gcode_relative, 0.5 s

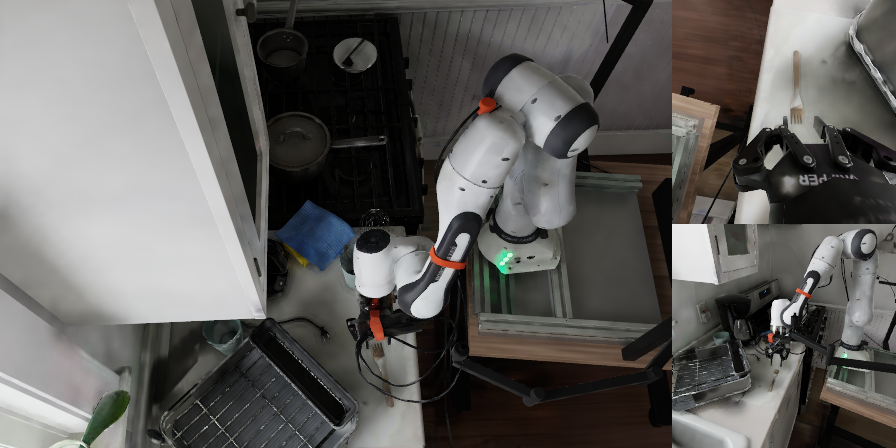R 336 329 48, -9 31 -95, 96 27 -1, 49. Camera 399 749 1418, 4 -47 -88, -100 -7 0

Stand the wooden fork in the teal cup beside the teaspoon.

G91 G1 X-0.6 Y0.1 Z0.5 A0.0 B0.0 C0.0 S48.6
